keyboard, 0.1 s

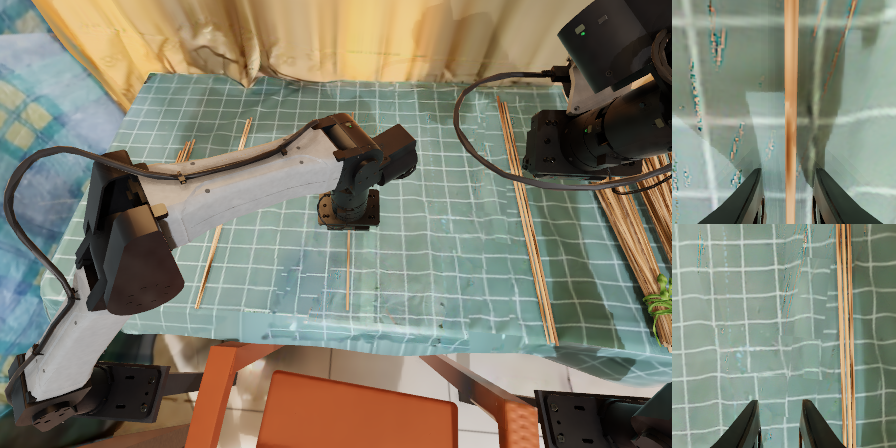R 255 327 244, 6 90 43, 100 -2 -9, 22. L 8 528 253, 0 100 9, 100 1 -4, 26. Camera 542, -3 90 43, 100 3 0

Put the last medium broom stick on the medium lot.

-
